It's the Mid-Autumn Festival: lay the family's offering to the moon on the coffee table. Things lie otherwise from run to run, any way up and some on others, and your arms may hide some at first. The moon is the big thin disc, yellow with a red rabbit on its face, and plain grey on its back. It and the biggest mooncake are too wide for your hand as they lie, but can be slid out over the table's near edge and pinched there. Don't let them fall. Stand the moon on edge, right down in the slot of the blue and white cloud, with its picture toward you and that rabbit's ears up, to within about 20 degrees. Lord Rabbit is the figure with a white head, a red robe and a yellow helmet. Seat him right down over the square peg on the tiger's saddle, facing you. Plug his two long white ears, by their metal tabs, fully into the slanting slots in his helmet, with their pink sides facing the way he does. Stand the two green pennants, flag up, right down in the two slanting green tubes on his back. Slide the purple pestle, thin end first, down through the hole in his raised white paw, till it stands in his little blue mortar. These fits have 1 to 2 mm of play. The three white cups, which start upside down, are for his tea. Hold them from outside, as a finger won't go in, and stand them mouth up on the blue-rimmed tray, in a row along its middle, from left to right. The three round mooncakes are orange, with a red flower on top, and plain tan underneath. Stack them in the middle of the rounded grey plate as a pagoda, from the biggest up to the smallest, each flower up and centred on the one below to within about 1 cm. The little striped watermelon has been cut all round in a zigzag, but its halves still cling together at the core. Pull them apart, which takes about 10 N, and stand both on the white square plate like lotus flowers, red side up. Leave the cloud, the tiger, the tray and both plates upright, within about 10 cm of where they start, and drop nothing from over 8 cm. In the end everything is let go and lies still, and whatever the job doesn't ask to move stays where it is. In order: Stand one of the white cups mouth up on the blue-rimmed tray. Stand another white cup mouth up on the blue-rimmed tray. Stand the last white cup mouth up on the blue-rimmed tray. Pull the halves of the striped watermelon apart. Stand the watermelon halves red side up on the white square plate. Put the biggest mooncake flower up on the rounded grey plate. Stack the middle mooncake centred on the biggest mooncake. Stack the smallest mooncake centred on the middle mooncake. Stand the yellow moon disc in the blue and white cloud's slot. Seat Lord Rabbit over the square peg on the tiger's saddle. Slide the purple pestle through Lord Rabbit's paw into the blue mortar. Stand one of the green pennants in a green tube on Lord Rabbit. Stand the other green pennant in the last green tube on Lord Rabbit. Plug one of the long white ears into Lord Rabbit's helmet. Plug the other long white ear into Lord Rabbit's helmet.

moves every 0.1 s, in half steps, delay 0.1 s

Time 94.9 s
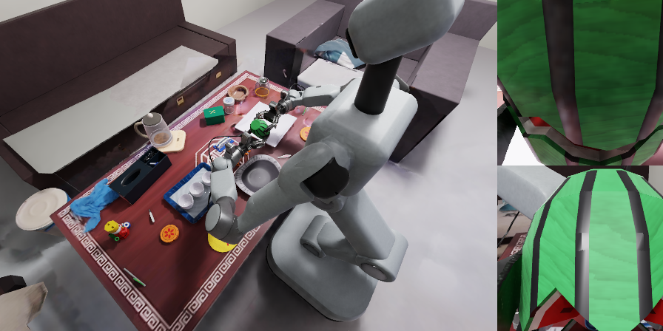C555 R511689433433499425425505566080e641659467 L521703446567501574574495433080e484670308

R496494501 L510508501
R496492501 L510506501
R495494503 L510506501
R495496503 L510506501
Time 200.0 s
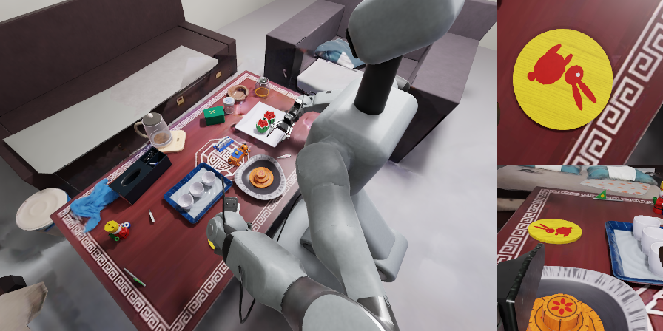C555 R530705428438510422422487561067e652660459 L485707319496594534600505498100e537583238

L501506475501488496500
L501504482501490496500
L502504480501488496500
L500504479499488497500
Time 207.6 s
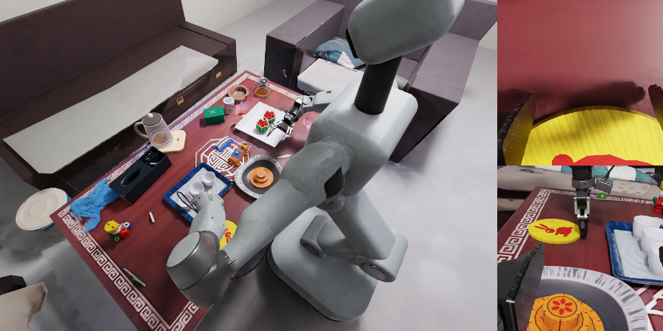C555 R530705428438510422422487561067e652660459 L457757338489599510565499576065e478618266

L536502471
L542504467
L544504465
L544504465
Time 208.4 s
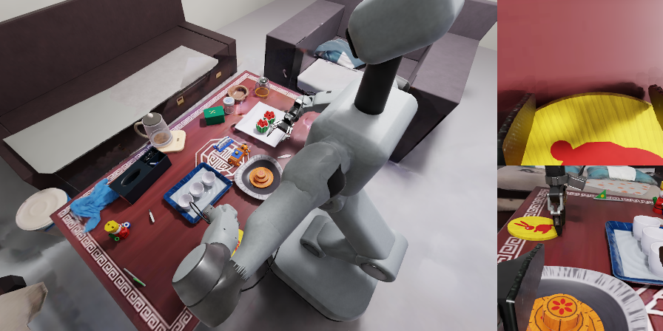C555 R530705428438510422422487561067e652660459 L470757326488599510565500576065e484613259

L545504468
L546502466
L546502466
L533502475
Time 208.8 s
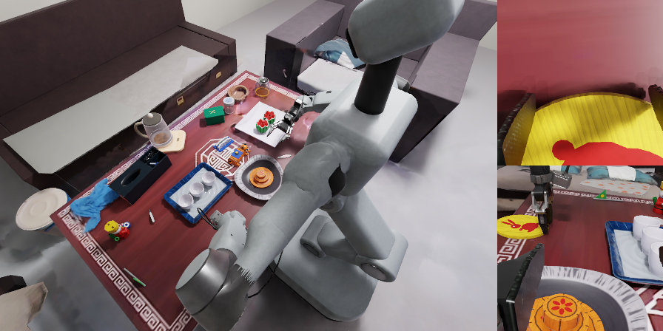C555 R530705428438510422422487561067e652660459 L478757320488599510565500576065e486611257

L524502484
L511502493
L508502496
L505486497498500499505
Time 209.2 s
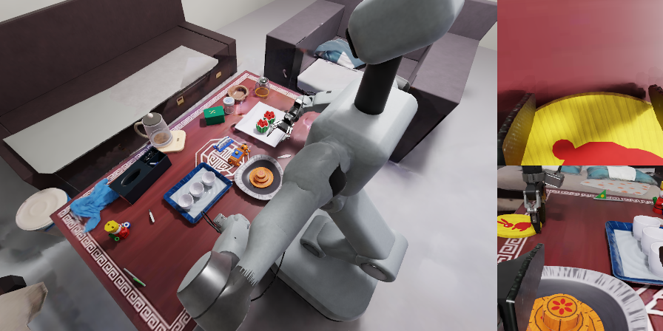C555 R530705428438510422422487561067e652660459 L480757319489599510565500576065e488609255

L504470499500500500505
L512454495505500504510
L523448488508500509508
L546446474511498512511
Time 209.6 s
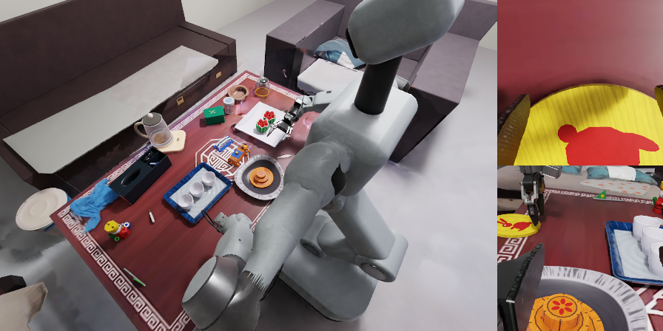C555 R530705428438510422422487561067e652660459 L481749317485598512565501576074e494603251

L564448463513500512508
L577450455513500512511e536422490
L577450453513498512508e522426505
L580450449512500510511
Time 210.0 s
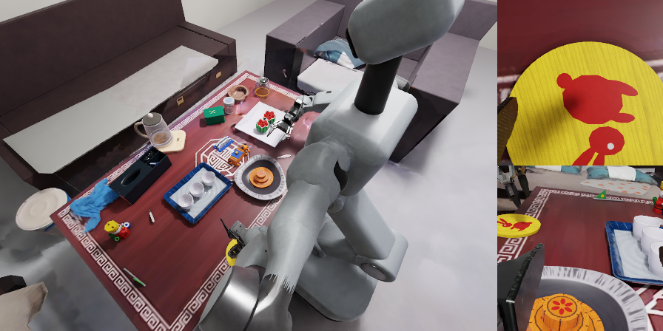C555 R530705428438510422422487561067e652660459 L492738310472593523565501576087e502590248

L579450447511500512507
L578452444513498512511
L578452443511498512508
L551476457503498505505
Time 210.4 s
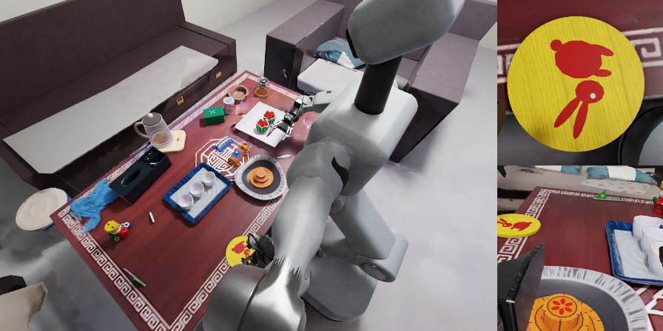C555 R530705428438510422422487561067e652660459 L505726302461586533566500575099e505581249

L526498477
L503500497
hold
hold
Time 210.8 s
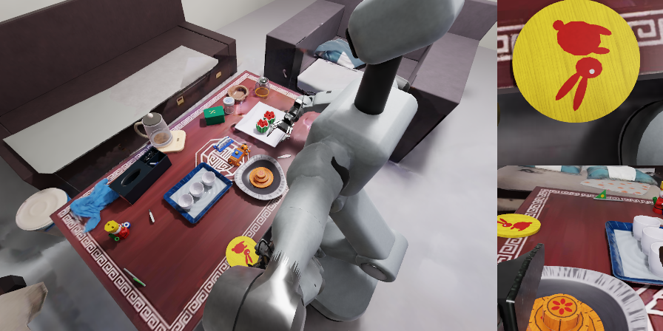C555 R530705428438510422422487561067e652660459 L508726299462587532565500576100e504581249

L503506497509496497500
L506512494518490495500
L507520485521486494492
L509522486523486493492e527522479
L509522486524486491489e581508456
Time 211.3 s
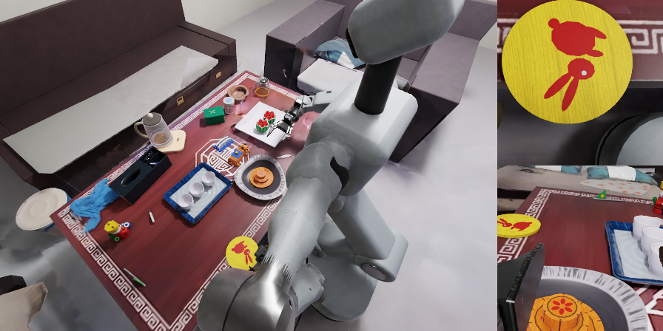C555 R530705428438510422422487561067e652660459 L510728298463583543557484580094e505585247

L501520484525480493493
L498520487527480494491
L502522486527482494494e575534467
L501524484527482494491e581538468
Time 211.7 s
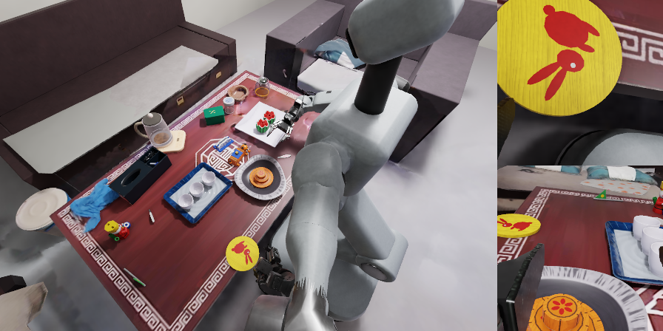C555 R530705428438510422422487561067e652660459 L511732296462575553544464582083e519590240

L503524484528480492494
L501524484530482492491
L505524485528482492493e609548479
L503526482527480494490e626550484
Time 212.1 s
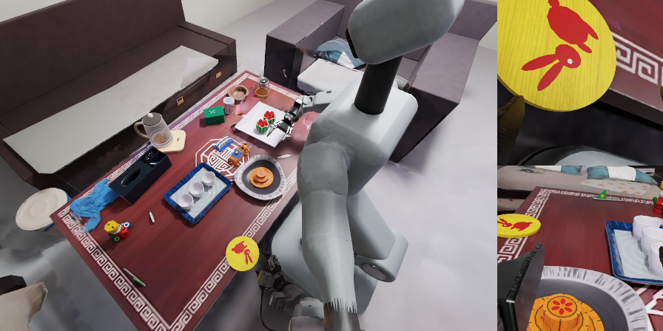C555 R530705428438510422422487561067e652660459 L513736293460566563530444577073e535598236

L497522482529478494493
L499526483527480494491
L503526484528482492494e582564506
L505524485528480492495e584566511
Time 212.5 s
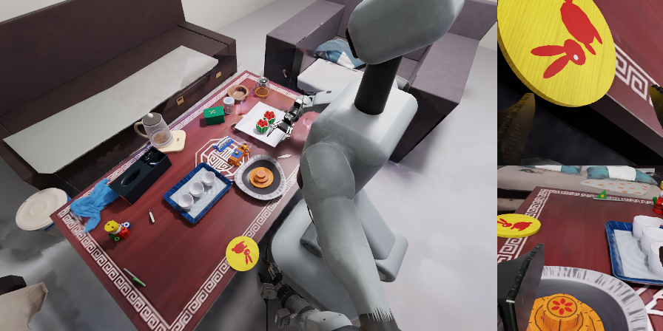C555 R530705428438510422422487561067e652660459 L514740291454554570515427566063e553610235

L495522482527478494500
L500524485528480492500
L505526485528482492500e557570524
L507526485528482492500e563572532
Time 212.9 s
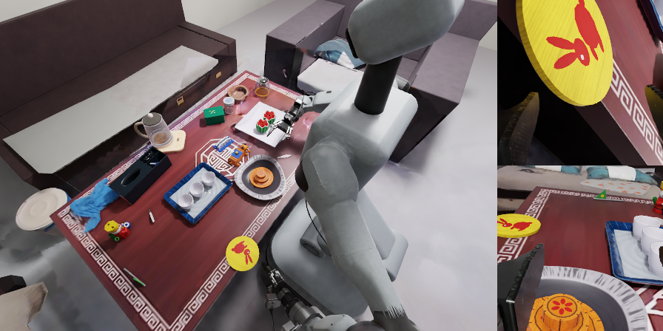C555 R530705428438510422422487561067e652660459 L515744288447542573501414550061e565623238

L498524480527478494500
L493516487516488496500
L500516492514490496500
L502512492518488495500e537544528
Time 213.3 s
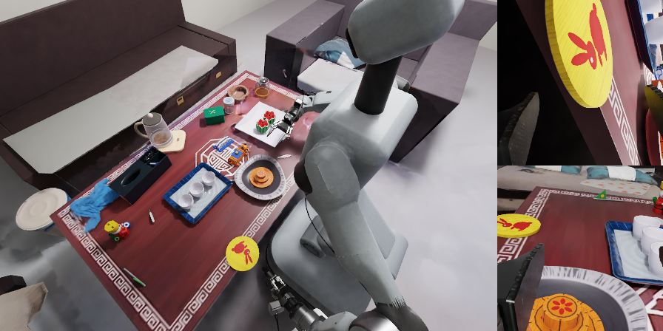C555 R530705428438510422422487561067e652660459 L515747286440533573493407536061e574634243

L506516494516488495500e544546534
L495508490509490499500
L492506491509494499500
L498508493511492497500
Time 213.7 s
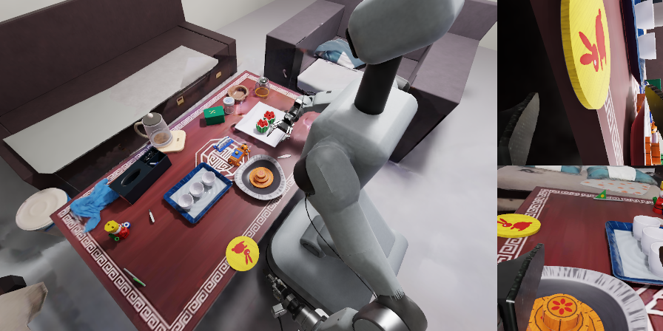C555 R530705428438510422422487561067e652660459 L516749284437528572488404527061e579640248

L502512494514490496500e521536525
L504512495514490494500e522538530
L494508492509492499500
L495502496
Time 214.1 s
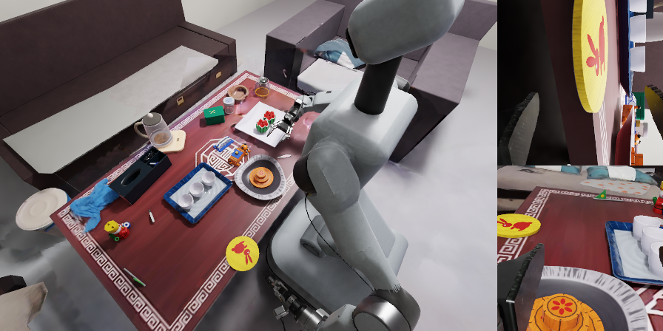C555 R530705428438510422422487561067e652660459 L517751283433524570483403517061e581645251

hold
hold
hold
L481506519500500500494
L464514537500500500494
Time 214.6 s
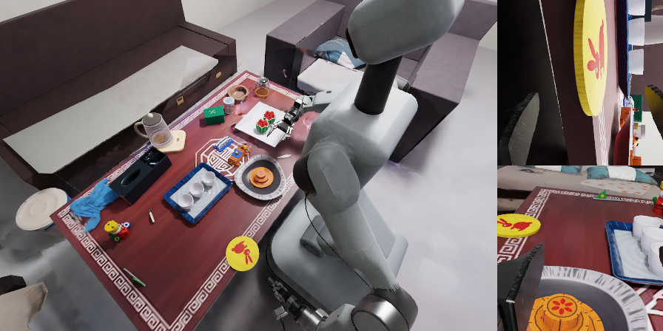C555 R530705428438510422422487561067e652660459 L516752284433525570483403518059e580647252

L452512548501500503489
L455510543501500503492
L465506533501500503495e505516512
L473506527e507512511
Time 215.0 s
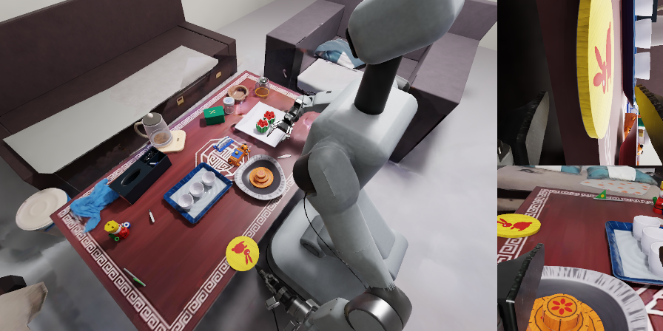C555 R530705428438510422422487561067e652660459 L508755293433524571483403517049e580650253

L475506521
L478504518
L483502516
L488502511
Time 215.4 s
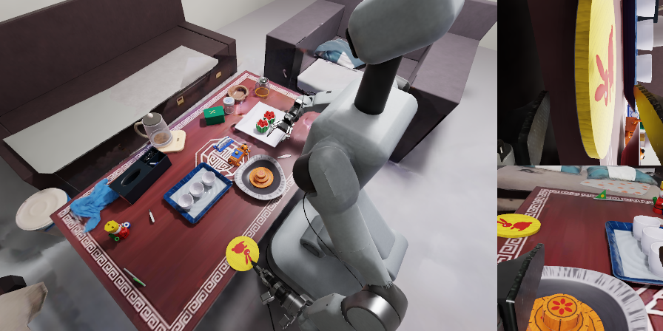C555 R530705428438510422422487561067e652660459 L504756296433524570484403517049e580652254

L489502509
L489502509
L488502511
L488502511
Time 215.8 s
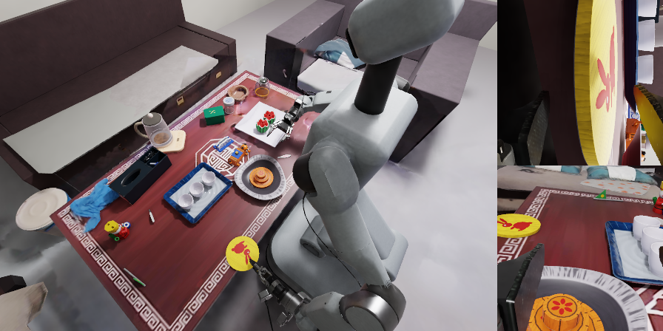C555 R530705428438510422422487561067e652660459 L503757298433524571484403517049e579653255

L489502509
L492500504500498500460
L496498501500500500460
L497498501500500500463
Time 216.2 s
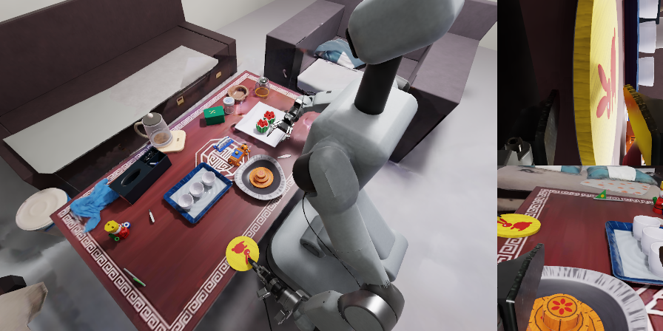C555 R530705428438510422422487561067e652660459 L501757299433523570484403517018e579653255

L500500500498500499482
L503504499498500499486
L503506497498500499486
L503506497498500499486
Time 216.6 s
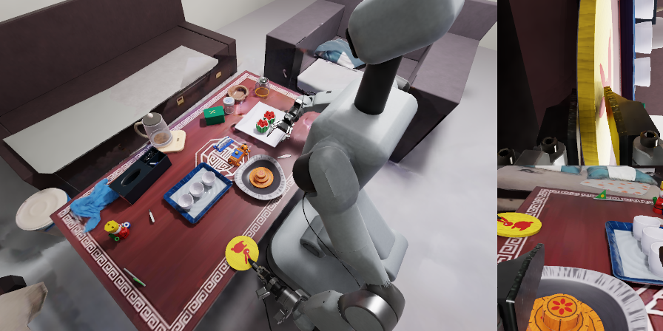C555 R530705428438510422422487561067e652660459 L501756299433522570485403516015e579653255

L503506497
L503506499
L503506499
L503506497
L503506497
L503506497
L503506497
L503506497
L503488497
L501468496
L495446490
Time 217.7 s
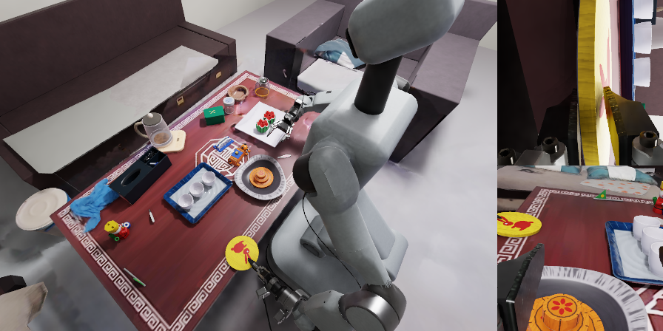C555 R530705428438510422422487561067e652660459 L501754299433523570484403517012e580649253

L489434482498500499489
L476422470498502499492
L461408463501502503492
L448404480497510510492
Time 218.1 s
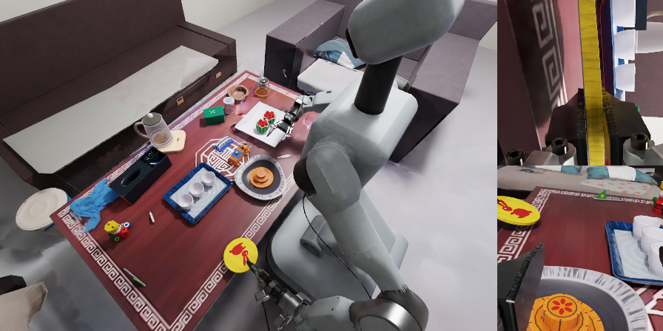C555 R530705428438510422422487561067e652660459 L496740293433525570483403518008e581638248

L447406502494518513492
L450418535492526519492e475464478
L458434556489530522492e474478484
L461442565489530522492
